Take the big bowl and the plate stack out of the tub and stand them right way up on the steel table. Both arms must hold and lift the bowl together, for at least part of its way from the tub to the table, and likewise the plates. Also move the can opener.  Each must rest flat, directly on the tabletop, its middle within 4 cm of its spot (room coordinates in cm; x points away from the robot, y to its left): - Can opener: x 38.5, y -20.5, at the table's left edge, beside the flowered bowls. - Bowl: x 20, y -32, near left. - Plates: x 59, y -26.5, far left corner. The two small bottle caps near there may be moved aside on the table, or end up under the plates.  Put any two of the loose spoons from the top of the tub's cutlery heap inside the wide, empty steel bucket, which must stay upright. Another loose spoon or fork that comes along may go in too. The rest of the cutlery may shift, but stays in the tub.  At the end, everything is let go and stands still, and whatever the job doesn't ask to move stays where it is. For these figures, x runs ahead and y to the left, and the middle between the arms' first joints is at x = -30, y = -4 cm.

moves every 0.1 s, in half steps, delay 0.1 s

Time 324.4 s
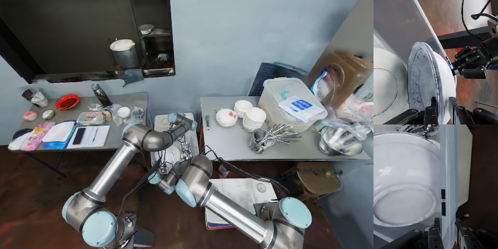C551 R436813388491581558512559420022 L449792419456565438463424447021

L500480500
L500480500498500500490
L500480502498500502490
L500480500496500503490
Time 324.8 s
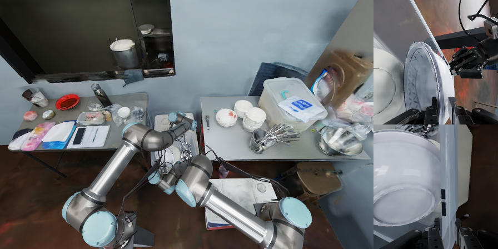C551 R436813388491581558512559420022 L449790419455564437463423448019

L500480502
L500480500
R500500498500500500539 L500484498496500503490
R500500498500500500539 L500486498494500503490
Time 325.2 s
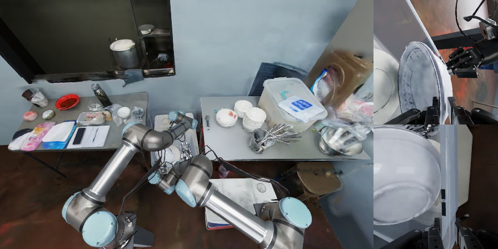C551 R436813388491581558512559420022 L449788419455563437464422449017

R500500498500500500539 L500484500494500503490
R500500498500500500539 L500486498494500503490
R501496496500500500534 L500486498494500503490
R501494494500500500517 L500486498494500503490
